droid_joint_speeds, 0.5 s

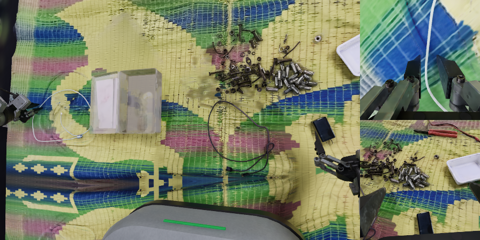R joints -122 50 41 114 32 -1 -6, 286 -324 210, 77 22 -60, 27 -96 -1, 101. L joints 36 -42 -1 -14 14 -11 42, 364 715 14, 25 8 -97, -70 -68 -24, 20. Camera 284 -198 850, 2 34 -94, 0 -94 -34

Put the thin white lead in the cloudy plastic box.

[0.00, 0.00, 0.00, 0.00, 0.00, 0.00, 0.00, 0.00, -0.09, -0.03, 0.04, 0.13, 0.03, -0.06, -0.01, 0.82]
